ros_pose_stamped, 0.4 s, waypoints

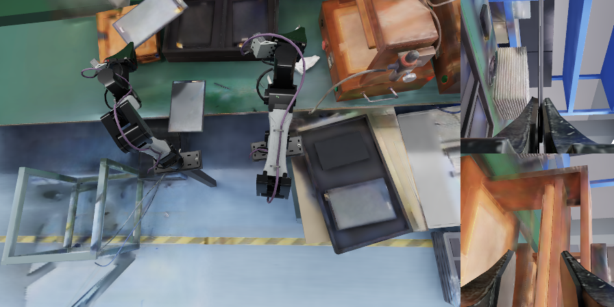R 272 -308 522, 96 -22 -15, 9 -28 96, 32. L 419 288 433, 100 -6 4, -4 -2 100, 3. Camera -266 -146 1281, 24 11 -96, -10 -98 -14
right_pose: {position: {x: 0.2722, y: -0.3082, z: 0.5217}, orientation: {x: 0.649, y: 0.394, z: 0.468, w: 0.453}}
right_gripper: {position: 0.0316}
left_pose: {position: {x: 0.4187, y: 0.2878, z: 0.4331}, orientation: {x: 0.509, y: 0.471, z: 0.500, w: 0.519}}
left_gripper: {position: 0.0031}

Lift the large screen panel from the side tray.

right_pose: {position: {x: 0.1744, y: -0.3906, z: 0.5476}, orientation: {x: 0.742, y: 0.202, z: 0.394, w: 0.504}}
right_gripper: {position: 0.0318}
left_pose: {position: {x: 0.4037, y: 0.4426, z: 0.3985}, orientation: {x: 0.447, y: 0.553, z: 0.536, w: 0.455}}
left_gripper: {position: 0.0000}
